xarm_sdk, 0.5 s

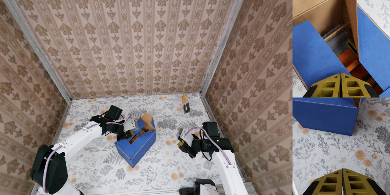R 202 -227 190, 37 60 -71, 85 -53 -1, 0. L 302 36 157, 9 -59 -80, -99 -15 -1, 0. Camera -89 -35 896, 67 -4 -74, -7 -100 -1
right.set_servo_cartesian([201.6, -226.8, 189.9, -179.0, -44.8, 57.1])
right.set_gripper_position(0)
left.set_servo_cartesian([301.8, 36.1, 156.9, -179.4, -36.7, -82.0])
left.set_gripper_position(0)

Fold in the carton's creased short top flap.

right.set_servo_cartesian([263.4, -233.6, 181.1, -179.0, -45.9, 65.4])
right.set_gripper_position(4)
left.set_servo_cartesian([297.2, 46.6, 180.6, -179.8, -35.4, -81.3])
